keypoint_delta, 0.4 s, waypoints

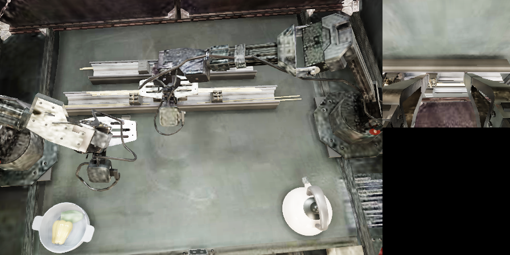R -62 779 384, -2 100 4, 100 1 5, 38. L -202 716 283, -2 89 45, -100 0 -3, 53. Camera 831, 0 93 36, 100 0 0

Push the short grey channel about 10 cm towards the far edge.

R499508497543500501467498497 L500500500496500500505500500
